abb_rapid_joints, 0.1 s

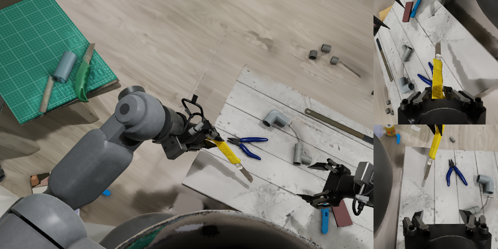R joints 0 32 -45 105 18 -29 -58, 411 -102 124, 2 50 -86, 99 10 8, 73. L joints 68 -66 -30 -125 48 -14 81, 386 130 115, 39 -45 -80, -72 40 -57, 22. Camera 82 35 1029, 31 19 -93, 53 -85 0
T_ROB_R: MoveAbsJ [-0.1,32.5,-45.1,105.0,18.2,-28.6,-57.6], vmax, fine, tool0;
T_ROB_R: g_MoveTo 73.0;
T_ROB_L: MoveAbsJ [68.1,-65.5,-29.6,-124.8,48.2,-13.8,81.2], vmax, fine, tool0;
T_ROB_L: g_MoveTo 22.3;

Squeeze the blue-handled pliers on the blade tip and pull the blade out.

T_ROB_R: MoveAbsJ [0.0,32.5,-45.0,105.1,18.3,-28.7,-57.6], vmax, fine, tool0;
T_ROB_R: g_MoveTo 74.2;
T_ROB_L: MoveAbsJ [61.6,-63.1,-27.0,-118.2,39.4,-8.6,86.2], vmax, fine, tool0;
T_ROB_L: g_MoveTo 0.0;
